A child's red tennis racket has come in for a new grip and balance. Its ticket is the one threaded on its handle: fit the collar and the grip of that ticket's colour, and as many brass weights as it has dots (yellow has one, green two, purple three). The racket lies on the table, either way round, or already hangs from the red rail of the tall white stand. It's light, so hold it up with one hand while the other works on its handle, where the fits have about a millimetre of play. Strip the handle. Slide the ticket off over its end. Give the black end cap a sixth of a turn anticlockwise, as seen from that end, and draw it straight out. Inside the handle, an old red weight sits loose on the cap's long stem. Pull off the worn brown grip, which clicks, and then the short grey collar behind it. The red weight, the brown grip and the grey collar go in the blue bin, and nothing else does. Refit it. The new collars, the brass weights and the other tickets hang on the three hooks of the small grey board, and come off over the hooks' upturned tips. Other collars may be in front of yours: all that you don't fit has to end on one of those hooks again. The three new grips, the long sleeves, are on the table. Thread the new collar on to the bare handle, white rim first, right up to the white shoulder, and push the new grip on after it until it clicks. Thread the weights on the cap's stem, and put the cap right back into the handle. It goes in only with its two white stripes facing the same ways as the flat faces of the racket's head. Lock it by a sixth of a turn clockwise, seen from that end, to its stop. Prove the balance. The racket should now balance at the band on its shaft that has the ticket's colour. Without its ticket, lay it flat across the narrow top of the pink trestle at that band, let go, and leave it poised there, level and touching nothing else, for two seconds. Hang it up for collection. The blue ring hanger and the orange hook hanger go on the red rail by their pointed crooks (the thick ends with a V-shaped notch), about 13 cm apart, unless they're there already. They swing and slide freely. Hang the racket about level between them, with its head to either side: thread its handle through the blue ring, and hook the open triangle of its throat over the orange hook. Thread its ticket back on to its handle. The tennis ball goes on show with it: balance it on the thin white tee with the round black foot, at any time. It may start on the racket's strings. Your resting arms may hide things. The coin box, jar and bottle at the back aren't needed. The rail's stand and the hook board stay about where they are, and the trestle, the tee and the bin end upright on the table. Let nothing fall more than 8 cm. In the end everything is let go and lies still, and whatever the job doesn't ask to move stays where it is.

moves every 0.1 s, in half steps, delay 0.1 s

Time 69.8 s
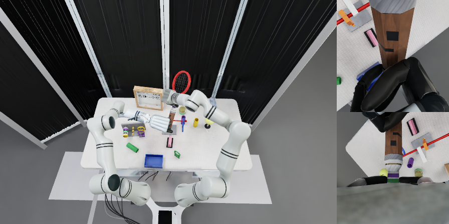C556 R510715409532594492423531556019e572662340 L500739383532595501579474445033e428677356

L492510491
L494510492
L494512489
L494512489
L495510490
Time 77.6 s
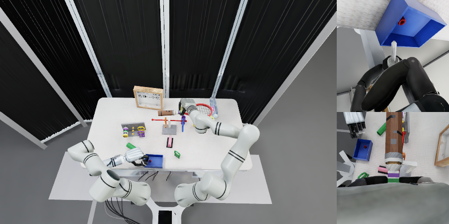C556 R519735411442581491489503599019e586671338 L460792350555572458581466547033e395712341

L460506518522488527490
L460506518521488524490
L462506520521488524490
L463506518523490525490
L463506518524490524490
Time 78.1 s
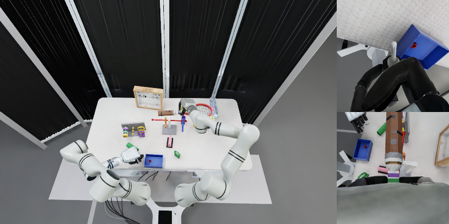C556 R519735411442581491489503599019e586671338 L450794355538591481584476549033e390706338

L463506518523488523490
L463506518521488524490
L463506518521488524490
L464506517523488523490
L467506516523490523490
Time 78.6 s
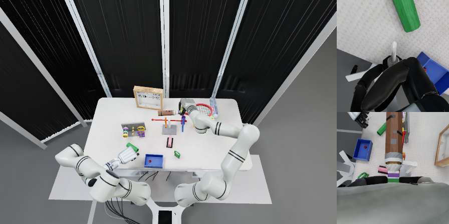C556 R519735411442581491489503599019e586671338 L440796360515599505584484552033e386707332

L469506518523490523490
L466506518523488523490
L466508518523488523490
L466508518523490523490
L466508518523490523490
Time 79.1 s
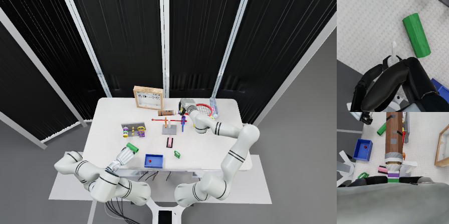C556 R519735411442581491489503599019e586671338 L430798365491596528582491556033e384715325

L464508519524488524490
L466508518526488522490
L466508518526490522490
L466508518524490524490
L464506519524490524490
